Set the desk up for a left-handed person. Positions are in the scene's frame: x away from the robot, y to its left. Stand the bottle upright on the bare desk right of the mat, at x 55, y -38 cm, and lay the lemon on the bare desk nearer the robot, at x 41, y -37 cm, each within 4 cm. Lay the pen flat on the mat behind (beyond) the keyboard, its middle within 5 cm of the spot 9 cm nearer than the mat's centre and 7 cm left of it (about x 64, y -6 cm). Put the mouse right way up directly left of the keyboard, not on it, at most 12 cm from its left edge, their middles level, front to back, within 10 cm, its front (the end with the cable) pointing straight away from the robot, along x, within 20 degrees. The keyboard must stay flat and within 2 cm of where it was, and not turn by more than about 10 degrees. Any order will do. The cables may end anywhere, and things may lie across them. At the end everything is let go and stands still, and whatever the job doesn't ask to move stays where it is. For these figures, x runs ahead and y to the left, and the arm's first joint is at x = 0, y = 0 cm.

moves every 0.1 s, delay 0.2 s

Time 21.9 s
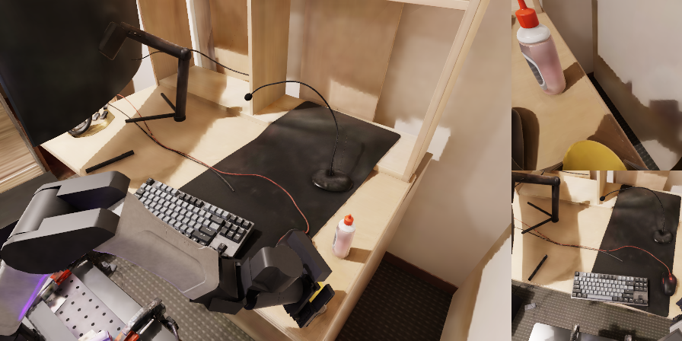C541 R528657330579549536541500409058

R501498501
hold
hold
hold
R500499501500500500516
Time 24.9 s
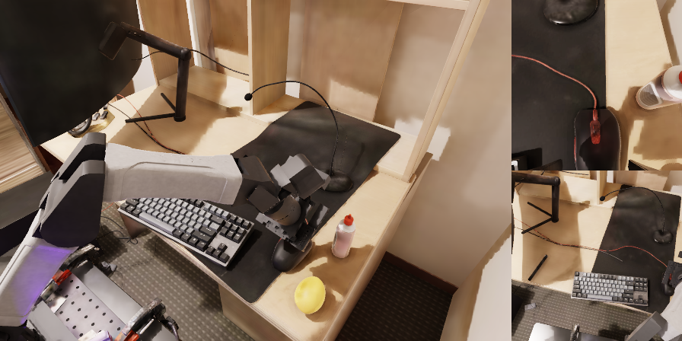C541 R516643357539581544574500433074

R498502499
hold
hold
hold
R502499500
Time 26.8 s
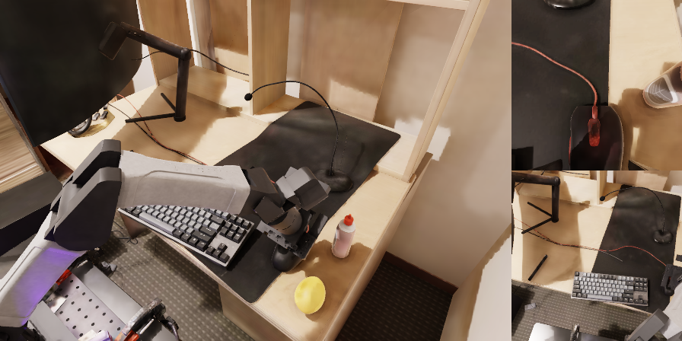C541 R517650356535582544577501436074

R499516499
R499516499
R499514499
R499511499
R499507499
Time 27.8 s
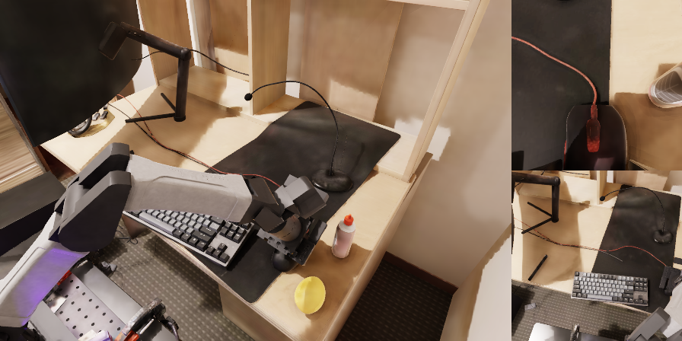C541 R516656356535582544577501436074

hold
R501498500
hold
hold
R500498499500501500474
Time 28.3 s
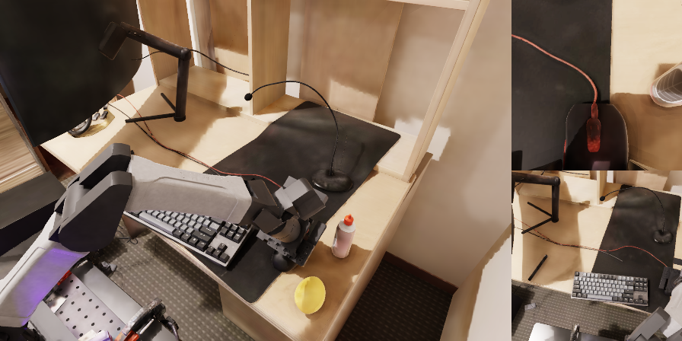C541 R516656356536582544577501436074

R500499499500501500474
R500498499500501500484
R500498499500501500485
R500498500500501500485
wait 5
R502474500501500497490
R505449501502500493490
R502428502502500494490
R501408503502500493490
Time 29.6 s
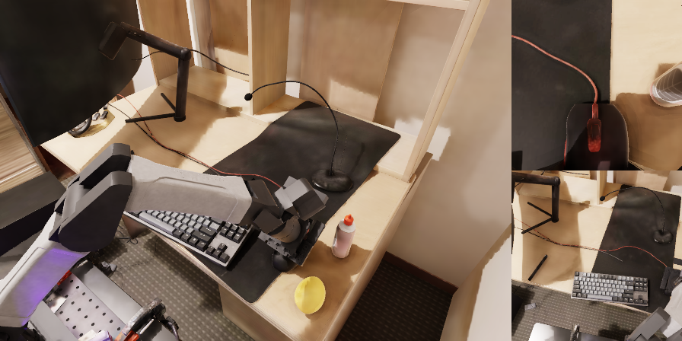C541 R516656356535583544577502436064

R485403514503500492490
R464409524503499493490
R439440533501499497490
R423470545
R418494549500498502490
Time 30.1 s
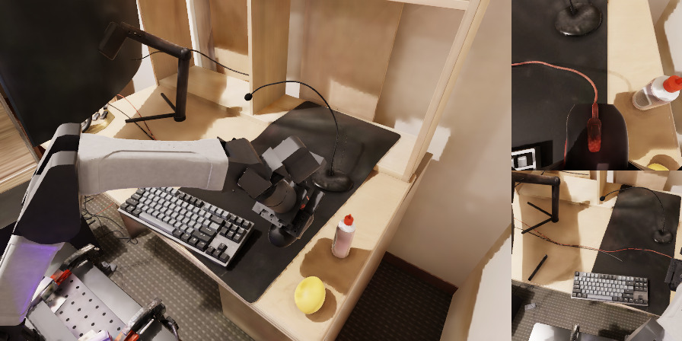C541 R509627359542579546576498435064

R424501547
R434494545503501497490
R441484545505503494490
R443477548507503492490
R441477550507503493490
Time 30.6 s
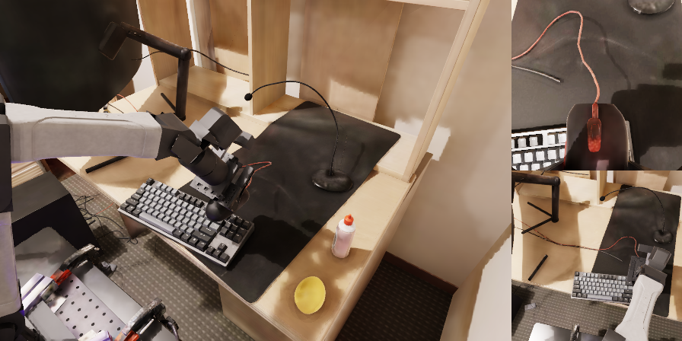C541 R473632376531585543580502440064

R438480549507503494490
R436484548506504496490
R436495545503504497490
R435503544501505499490
R435503543501505499490
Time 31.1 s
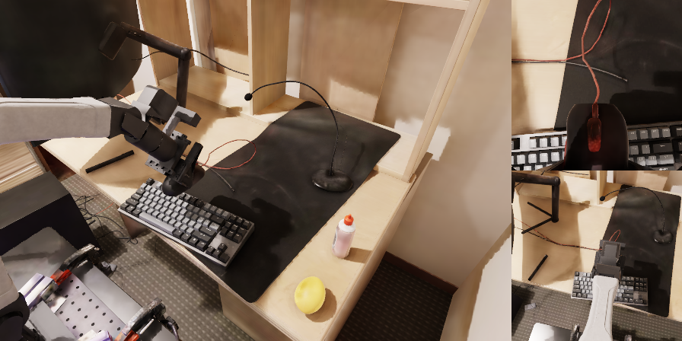C541 R444630396532583546582501443064

R434503544501505499490
R435500545501505498490
R434496546502505498490
R443512541502505498490
R452532534502505498490
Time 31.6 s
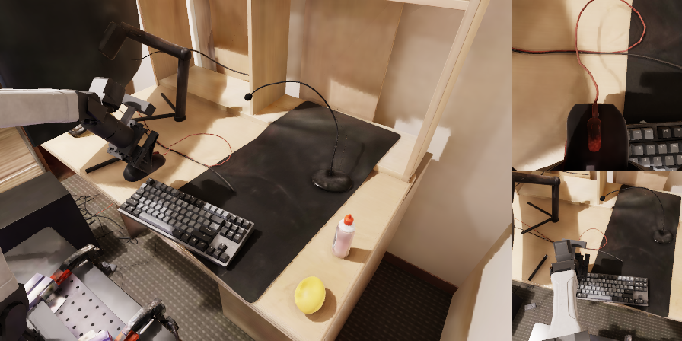C541 R413633413531583546583500444064

R473548519500505498490
R490553512501505498490
R502541509503504498490
R504529510505503498490
R503517514506502498490
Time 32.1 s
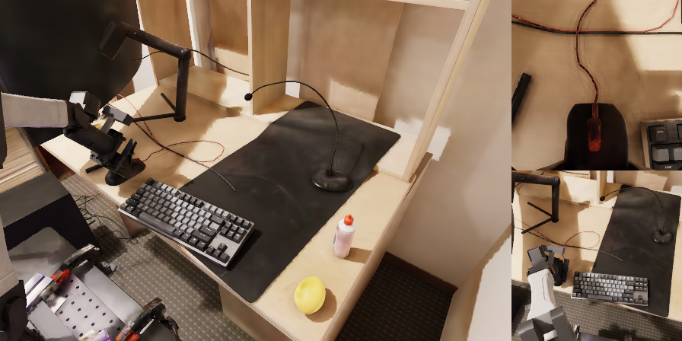C541 R399651418532585541582497442064

R503511515506501498490
R503506513505501498490
R502504509504501498490
R502502507503501498490
R502502506
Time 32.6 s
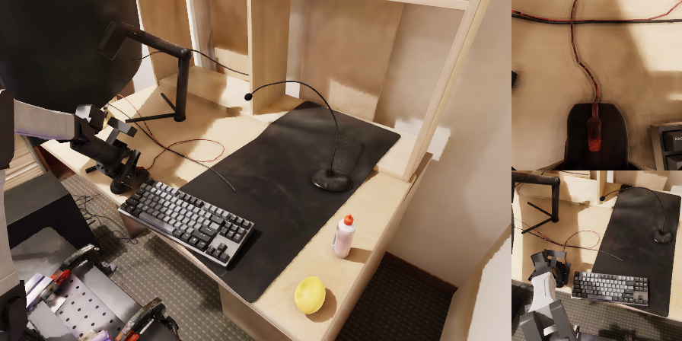C541 R400656420533583544581499441064

R502501505
R502501505
R501502504
R500502502
hold
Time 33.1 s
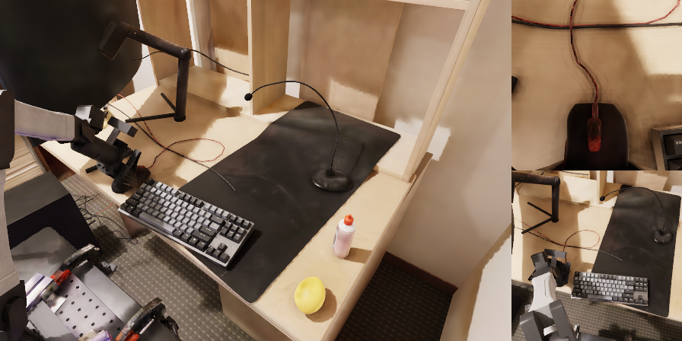C541 R400656421534582545580499440064

hold
hold
hold
R500499500500499500514
R500499500500499500510
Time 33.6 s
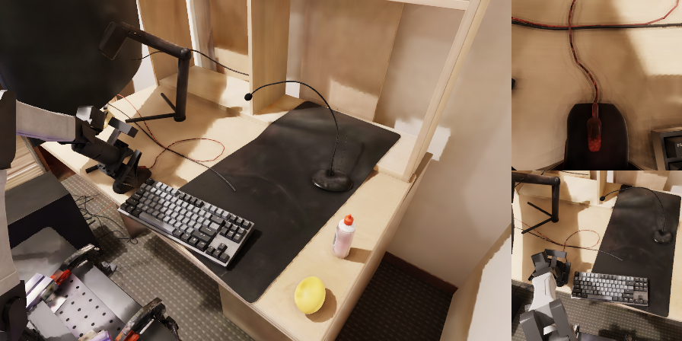C541 R401657422535582546580499440064

R500499500500499500509
hold
R499480501502499500500
R499461503504499500500
R499443503504500501500
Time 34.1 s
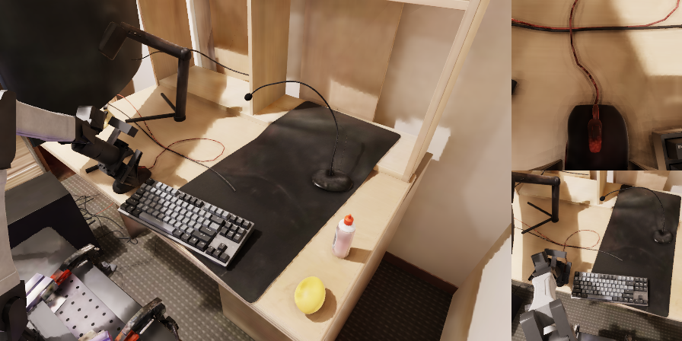C541 R401656422535581546580499440074

R499426503504500501500
R482441516502504506464
R466468523497507512464
R452497527494510517477
R442524523489511521500
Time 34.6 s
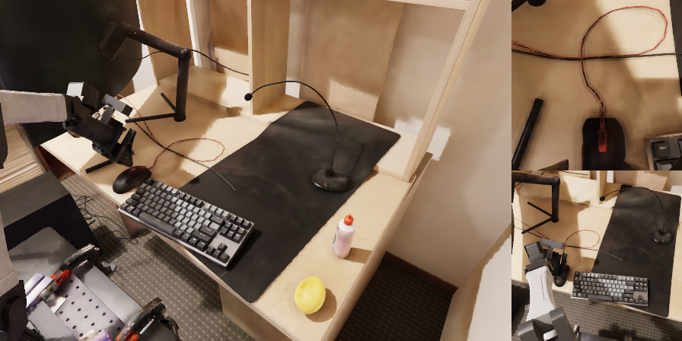C541 R399635431535578552578507438039

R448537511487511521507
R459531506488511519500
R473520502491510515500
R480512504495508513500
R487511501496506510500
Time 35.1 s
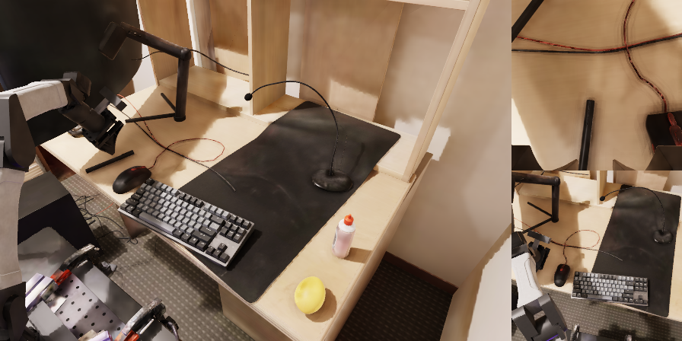C541 R381644443523587544569517430039

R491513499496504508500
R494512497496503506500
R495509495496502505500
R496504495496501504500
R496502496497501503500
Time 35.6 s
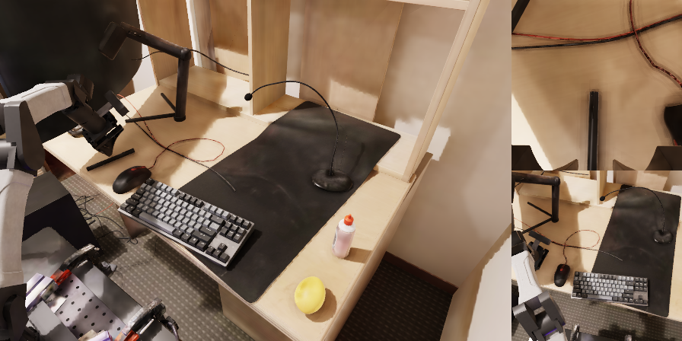C541 R379647445520588542564521426039

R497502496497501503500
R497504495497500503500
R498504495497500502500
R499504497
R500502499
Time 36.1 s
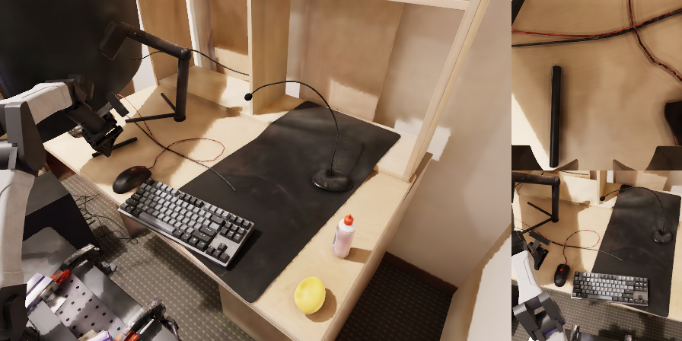C541 R378647444518590541563521425039

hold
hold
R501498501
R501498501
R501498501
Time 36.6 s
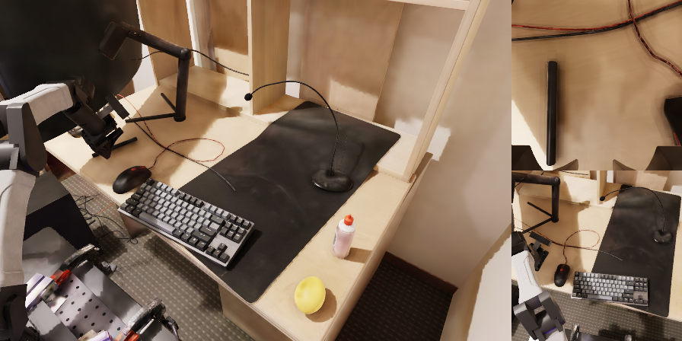C541 R378647444518590539563520425039

R501498501
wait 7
R497482511508497500500
R495464520516495501500
R491465530521491501500
R488466537525487501500
R488488538521487500500
R489513532515488500500
R491518523511490500500
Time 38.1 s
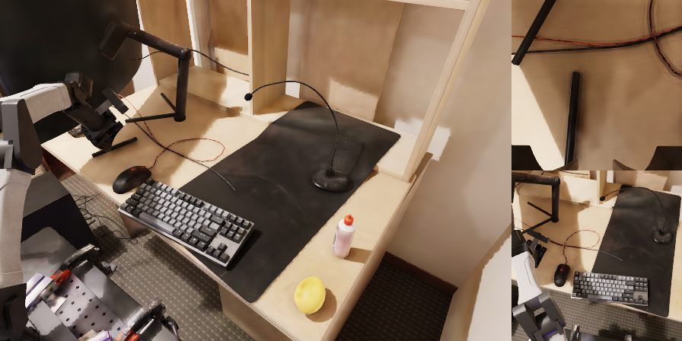C541 R376643452513582555568533435039

R492521517508491500500
R494520509504493499500
R496515506502495499500
R498511503500497500500
R498511500
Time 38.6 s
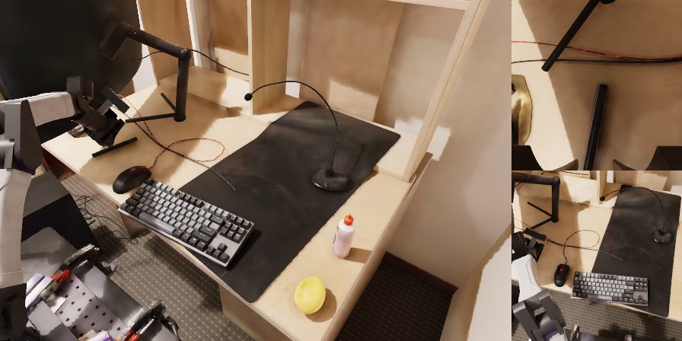C541 R375645459509575565573540444039

R498512499
R499512499
R499511499
R499508498
R500503499
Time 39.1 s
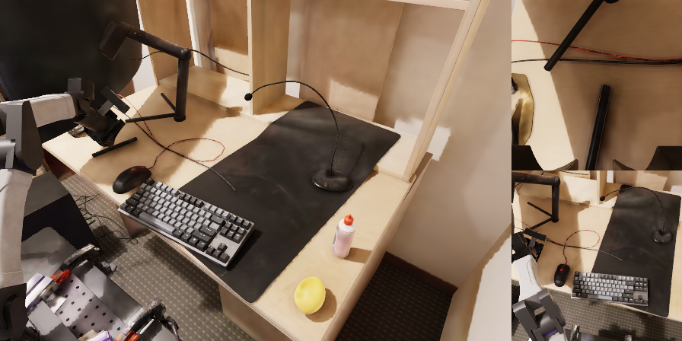C541 R374647459508575565574540445039

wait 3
R500504505
R501509510
R501512514500500500493
R501512513500500499493
R501509510
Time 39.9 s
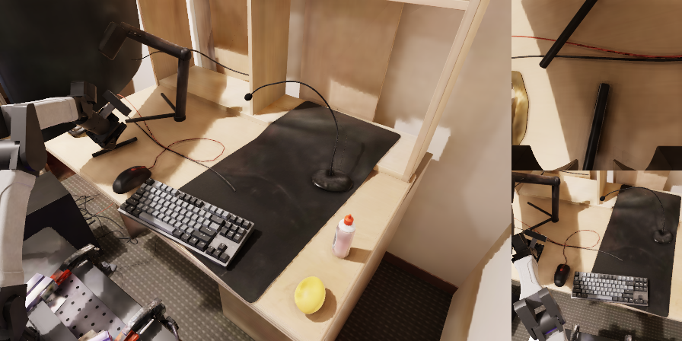C541 R374651461508575565574540446034

R501505507
R501502505
R501502504
R502504504
R502506504
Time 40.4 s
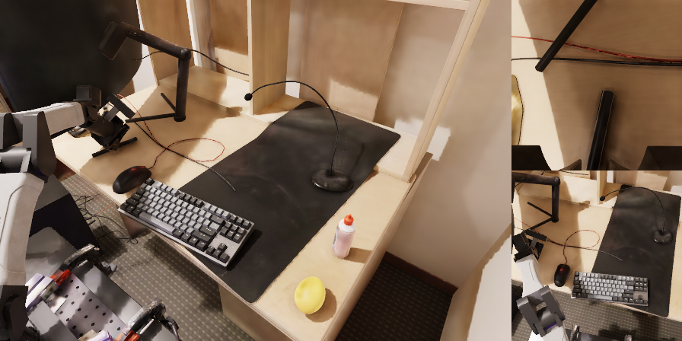C541 R374654465508575566574540446031

R502506502
R501504500
R501502498
R500502497
R500502497
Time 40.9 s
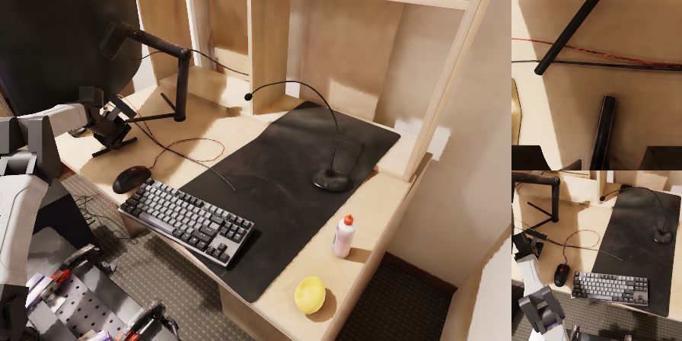C541 R375656467508574567574540446031

R501502497
R501501497
R500501498
R500501498
hold
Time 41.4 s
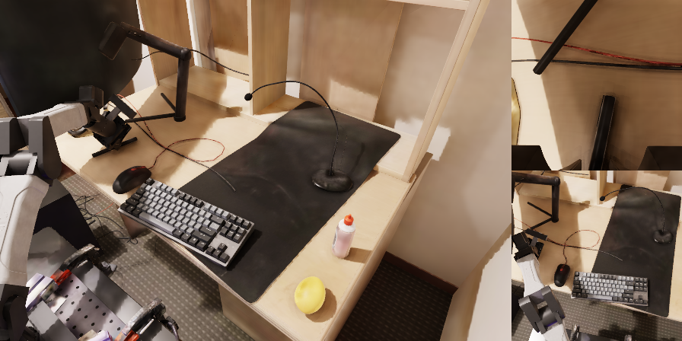C541 R375656466508575566574539446031

R500503499500500500486
R500504499500500500486
R500505500500500501494
R500507499
R500507499499500500489
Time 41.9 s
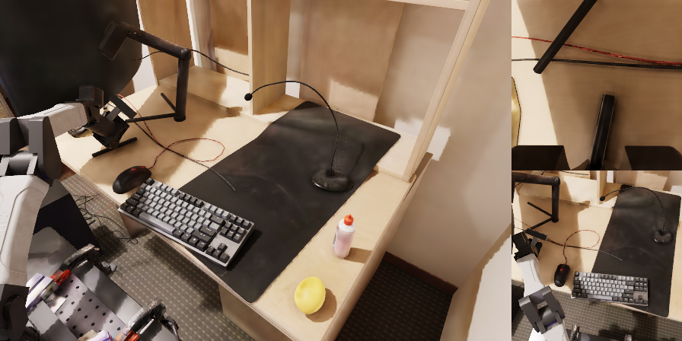C541 R374656466507575566574540446017

R501507499499500500489
R501507499499500500494
R501507499500500500494
R501504499500500500494
R501501499
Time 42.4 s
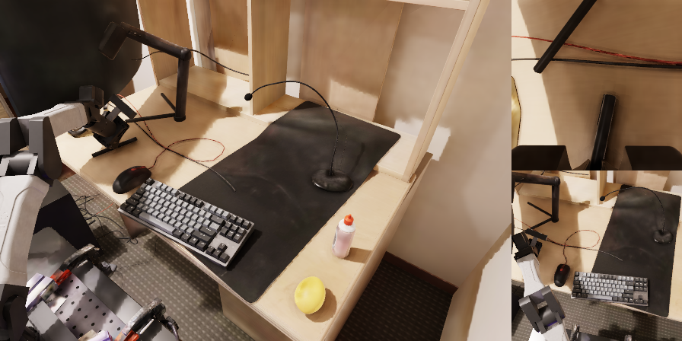C541 R374656466507575566574540446012

R500496497
R500492495
R500487493
R500483492
R500484492
R500484493
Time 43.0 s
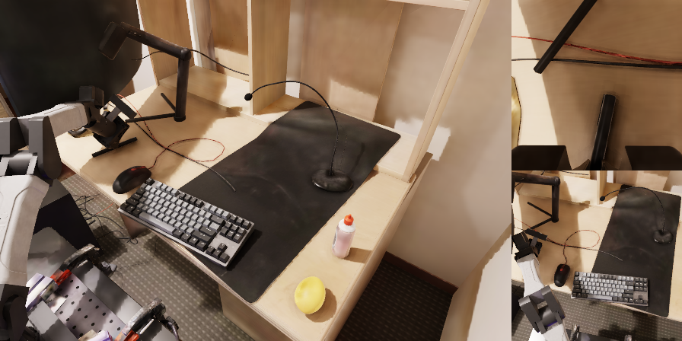C541 R374656466507575566574540446012

R500484494
R500484494
R500484495
R500484495
R500484497
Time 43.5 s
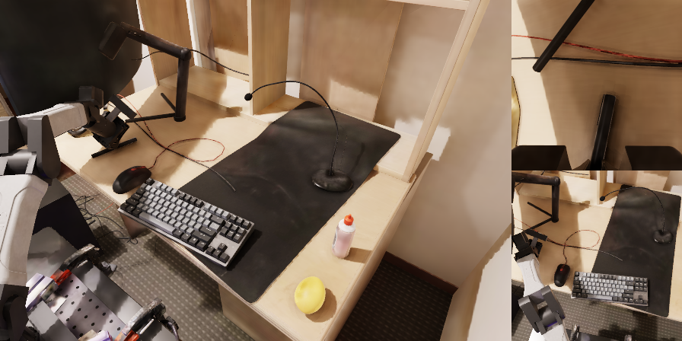C541 R374656465507576565574539446012

R499484501
R499485504503500500490
R499487506504500500490
R499490506503500500490
R499492506
